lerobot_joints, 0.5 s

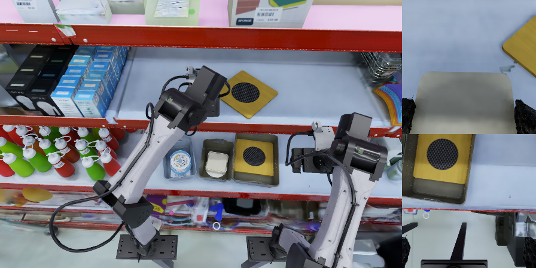R joints -22 64 91 -93 -10 -20, 192 -275 310, 42 1 -91, -1 -100 -2, 94. L joints -39 95 123 -76 -29 -28, 350 57 397, 76 1 -65, 1 -100 0, 80. Camera -134 39 930, 56 1 -83, 1 -100 0
{"right_j1.pos": -22.5, "right_j2.pos": 64.5, "right_j3.pos": 90.9, "right_j4.pos": -93.1, "right_j5.pos": -9.6, "right_j6.pos": -19.9, "right_grip.pos": 100, "left_j1.pos": -38.9, "left_j2.pos": 95.0, "left_j3.pos": 122.6, "left_j4.pos": -75.6, "left_j5.pos": -28.8, "left_j6.pos": -28.4, "left_grip.pos": 85}

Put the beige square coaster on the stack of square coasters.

{"right_j1.pos": -22.5, "right_j2.pos": 64.5, "right_j3.pos": 90.9, "right_j4.pos": -93.1, "right_j5.pos": -9.6, "right_j6.pos": -19.9, "right_grip.pos": 100, "left_j1.pos": -51.1, "left_j2.pos": 88.2, "left_j3.pos": 119.3, "left_j4.pos": -87.0, "left_j5.pos": -35.3, "left_j6.pos": -40.0, "left_grip.pos": 64}
